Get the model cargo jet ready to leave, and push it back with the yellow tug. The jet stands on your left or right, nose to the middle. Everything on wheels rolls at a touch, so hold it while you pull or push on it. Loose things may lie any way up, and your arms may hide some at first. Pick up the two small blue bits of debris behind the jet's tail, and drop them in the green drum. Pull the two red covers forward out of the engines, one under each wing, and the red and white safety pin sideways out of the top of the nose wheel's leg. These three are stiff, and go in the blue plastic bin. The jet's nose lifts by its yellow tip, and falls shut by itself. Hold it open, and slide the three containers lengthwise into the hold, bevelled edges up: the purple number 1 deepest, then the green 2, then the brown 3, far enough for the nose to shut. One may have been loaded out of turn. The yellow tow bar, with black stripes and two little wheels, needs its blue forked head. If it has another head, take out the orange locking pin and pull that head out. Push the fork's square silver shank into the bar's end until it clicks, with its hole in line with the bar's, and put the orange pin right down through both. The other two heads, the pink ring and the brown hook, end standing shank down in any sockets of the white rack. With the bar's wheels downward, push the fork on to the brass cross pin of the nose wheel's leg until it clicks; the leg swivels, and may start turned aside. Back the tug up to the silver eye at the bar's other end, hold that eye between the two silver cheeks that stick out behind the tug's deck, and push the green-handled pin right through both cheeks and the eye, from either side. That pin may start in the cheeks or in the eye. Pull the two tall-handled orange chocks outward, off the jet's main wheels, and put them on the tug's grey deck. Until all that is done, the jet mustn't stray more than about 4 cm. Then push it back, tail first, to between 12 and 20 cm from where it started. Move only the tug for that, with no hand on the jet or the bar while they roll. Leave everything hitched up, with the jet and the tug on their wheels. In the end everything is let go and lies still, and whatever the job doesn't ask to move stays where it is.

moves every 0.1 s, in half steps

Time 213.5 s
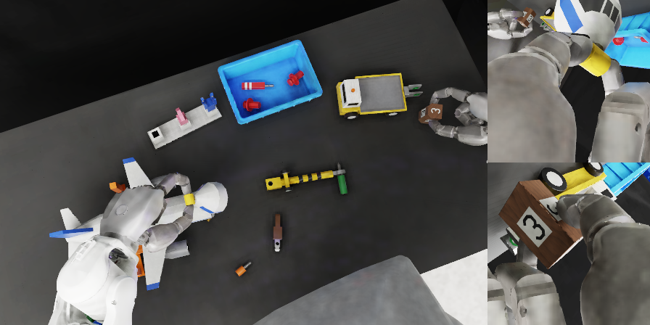C579 R599735327428569506487495401028e647647250 L475703275561577519469500595015e441675160

R487518468499478497490e494502508
R493508482501486498490e498500504
R496502494e500500500
hold
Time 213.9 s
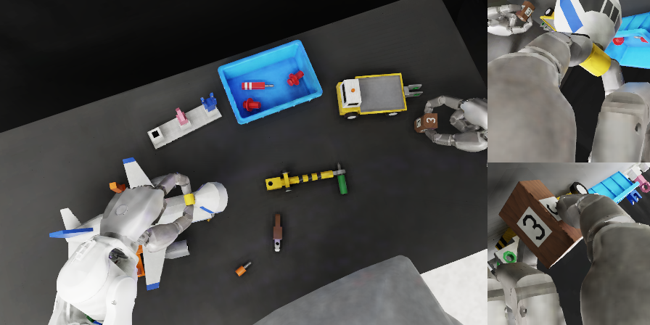C579 R598737324428570500495495400028e646647251 L475703275561577519469500595015e441675160

hold
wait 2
R500508500496504500490
R500516500492506499490
R500512500494504499490
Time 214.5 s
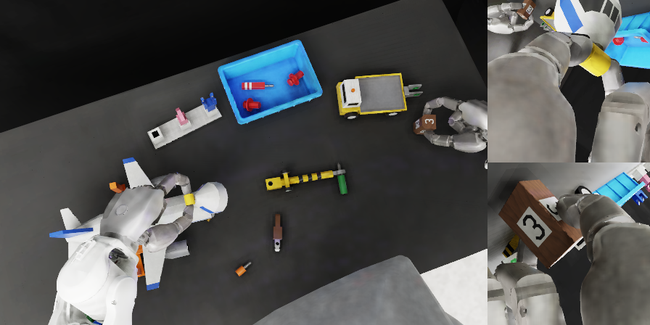C579 R598739323429570499493492401028e646648251 L475703275561577519469500595015e441675160

R500510500496504500490
R500514500494506499490
R500510500
R500502500500500500524
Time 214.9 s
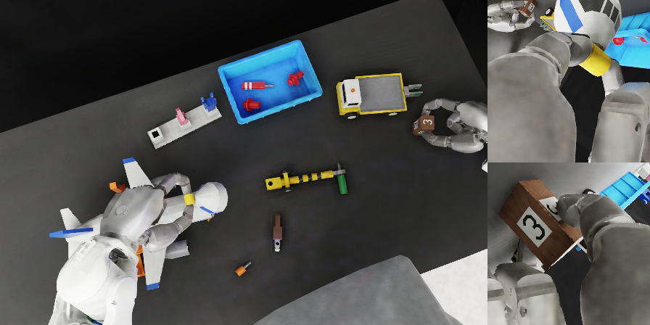C579 R598741323429570499490489401028e645649251 L475703275561577519469500595015e441675160

R500500500500500500524
R500500500500500500518
hold
hold
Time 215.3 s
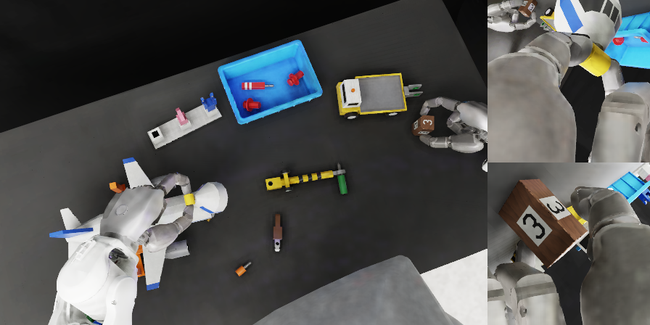C579 R598741323429570499490489401046e645649251 L475703275561577519469500595015e441675160

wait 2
R506500501
R511500500
R512500498
R512500498
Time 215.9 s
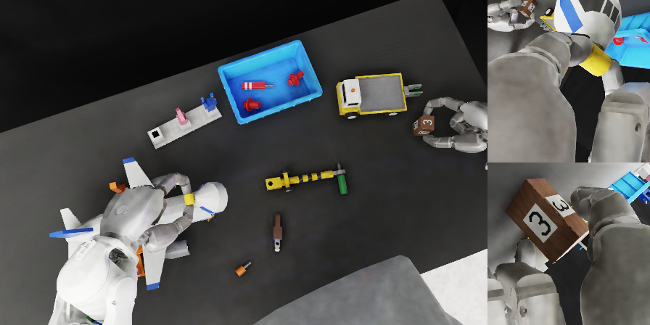C579 R600741323429570499491489401046e645649251 L475703275561577519469500595015e441675160

R512500498
R509500499
R507500499
R507500499
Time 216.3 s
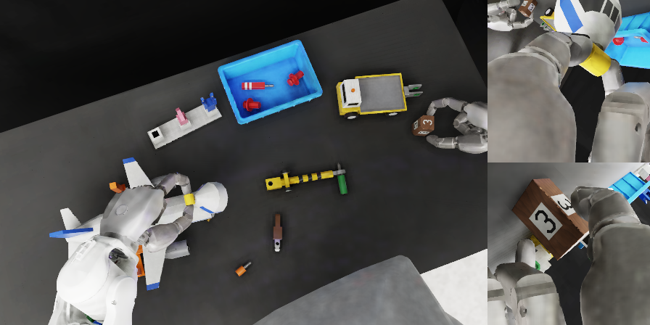C579 R602741323429570499491489401046e646649251 L475703275561577519469500595015e441675160

R505500498
R505500498
R506500501e502506490
R509500499e502506490
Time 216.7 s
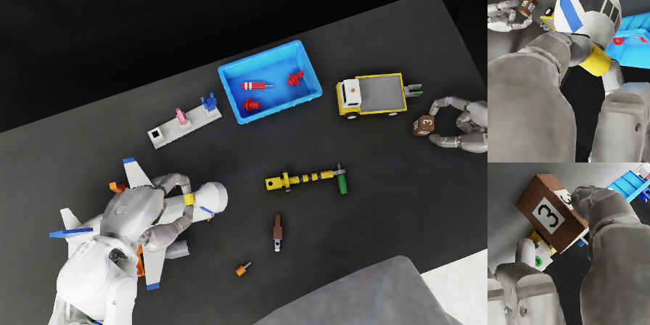C579 R603741323429570499491489401046e646649250 L475703275561577519469500595015e441675160

R509504495
R506500501
R507500499
R507500499
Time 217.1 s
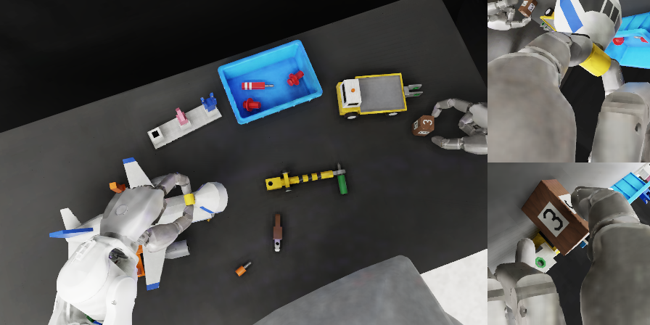C579 R605741323429570499491489401046e646649250 L475703275561577519469500595015e441675160

R507500499
R504500500
hold
hold
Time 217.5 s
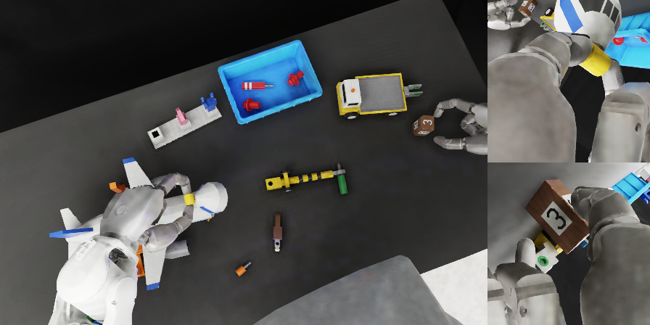C579 R605741323429570499490489401046e646649250 L475703275561577519469500595015e441675160

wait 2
R504488500
R508476501
R512474503
R512476503499500497500
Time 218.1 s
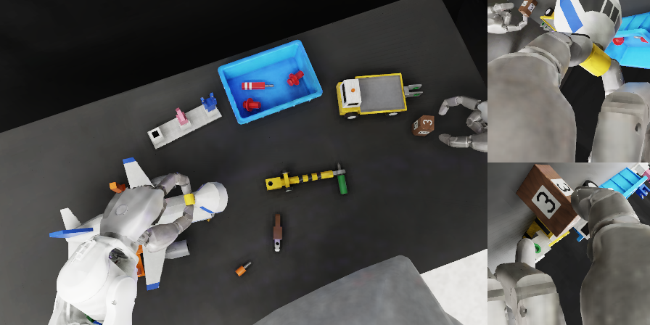C579 R607737323429570499491489401046e648645249 L475703275561577519469500595015e441675160

R508484501
R504482502501500487500
R502476501501500478500
R501476503501498477500
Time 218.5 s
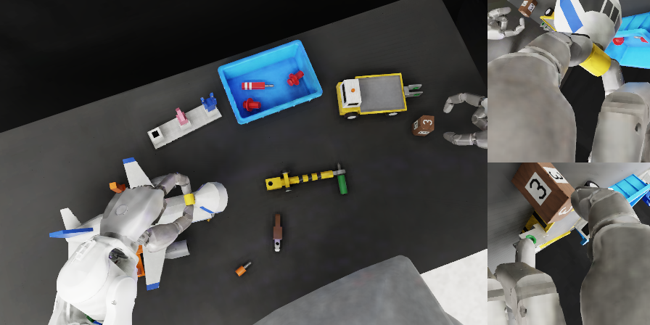C579 R607732323437578498490490401046e650638248 L475703275561577519469500595015e441675160

R495480502501498477500
R493482501501498477500
R493484501500498474500
R491486501500498474500
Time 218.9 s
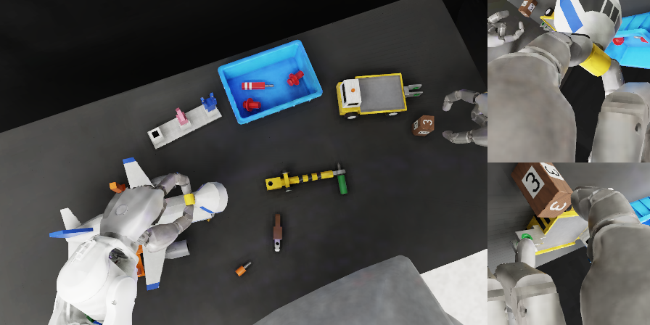C579 R605729323453588497490492401046e652633247 L475703275561577519469500595015e441675160

R490486502500498474500
R490488502500498474500
R488488502502498475500
R488490502501498477500
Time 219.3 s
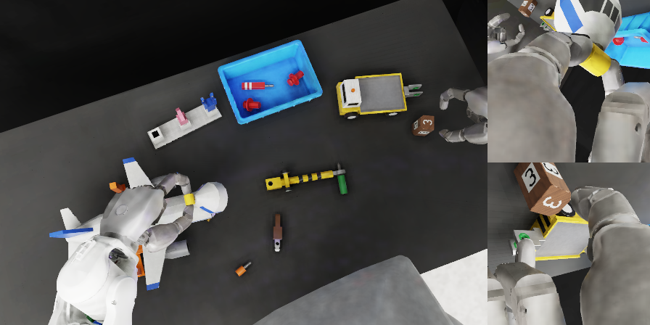C579 R603727323472596497491494401046e652630247 L475703275561577519469500595015e441675160

R488492502500498476500
R487494501500498476500
R487494501501498477500
R488496502501498477500
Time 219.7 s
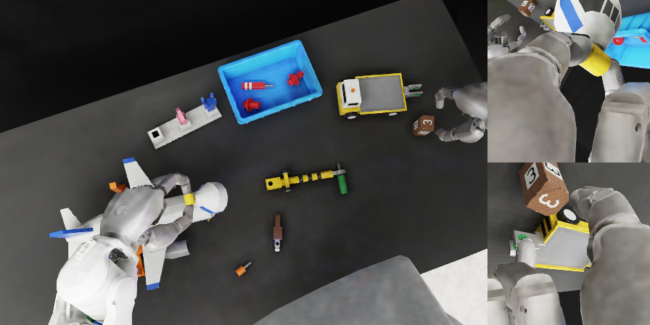C579 R600726323490599496491496400046e652632248 L475703275561577519469500595015e441675160

R488498502501498478500
R491498501501498487500
R494500499501498487500
R494502499499500482500
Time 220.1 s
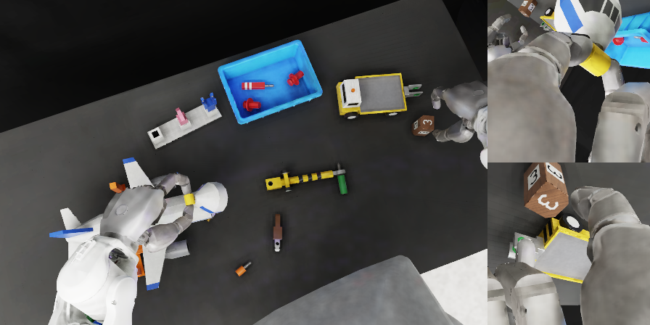C579 R599726323503600496492497400046e651635249 L475703275561577519469500595015e441675160

R491500501500500485500
R493502501501498487500
R493504501502498486500
R493502501500498485500
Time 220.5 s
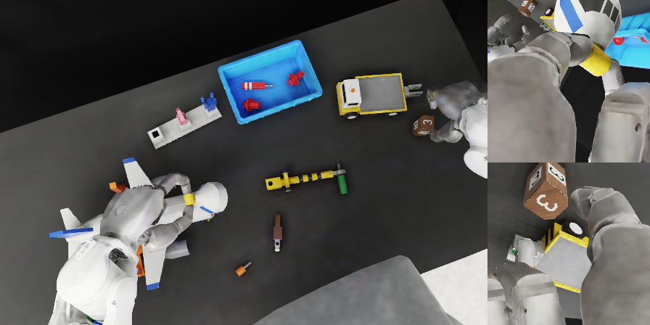C579 R597726323514599497493498400046e649638251 L475703275561577519469500595015e441675160

R494502499500498489500
R495504502502500490500
R496506500501500487500
R496504500499498487500
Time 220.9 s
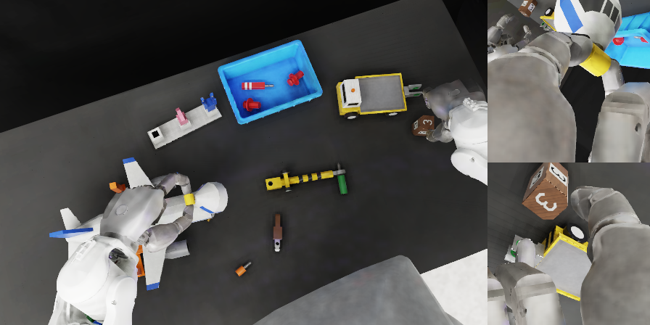C579 R596727323523597498494499400046e647643252 L475703275561577519469500595015e441675160

R496508498499500487500
R498510495499502491500e490570467
R504518486498502490500e488556473
R498510495498500488500 L500500500501500498507
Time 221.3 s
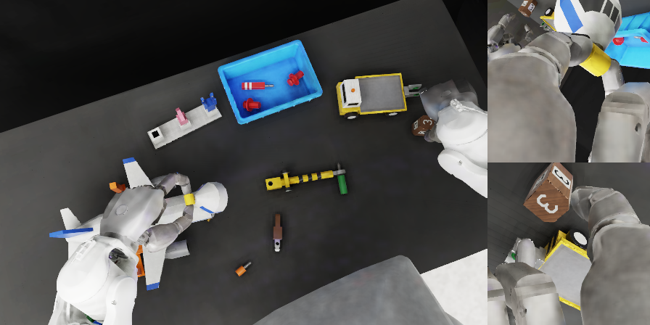C579 R596728323531595498494500400046e645655247 L475703275561577519469500595015e441675160

R497508497498500490500
R496506498
R498502499
hold
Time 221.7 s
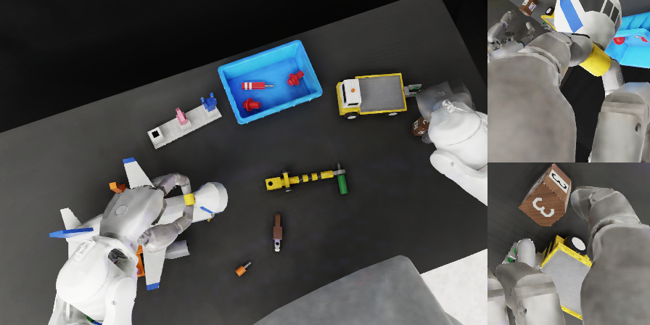C579 R595729323534594497494499400046e643659246 L475703275561577519469500595015e441675160

hold
hold
R502504501502500501496
R504510502
R502512501
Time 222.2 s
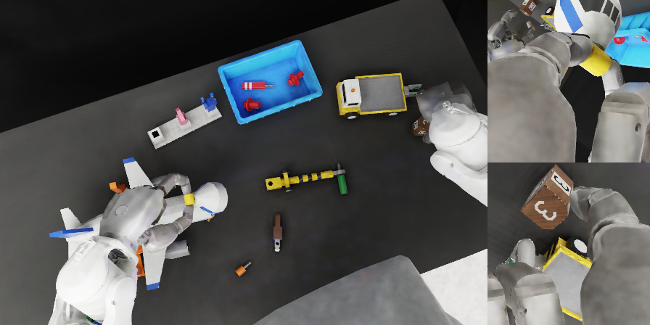C579 R596730323534594498494500400045e643660246 L475703275561577520469500595015e441675160

R500512500e491526485
R500510500e488530482
R500512496
R500508500
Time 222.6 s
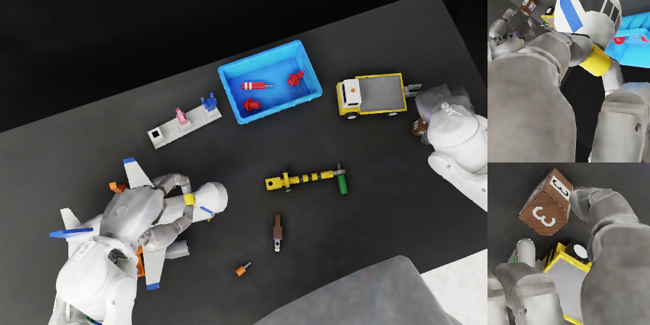C579 R596732323534594497494500400045e641664243 L475703275561577520469500595015e441675160

R500506500
R499506502e491516490
R499506502e492520488
R499510497
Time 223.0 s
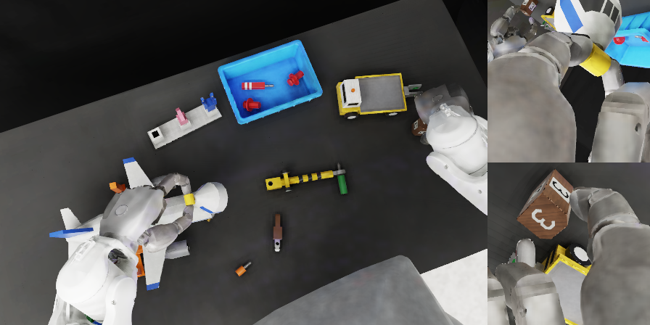C579 R596734323534594498494500400045e640666242 L475703275561577520469500595015e441675160

R501508498
R500508500
R500508500
R499506502
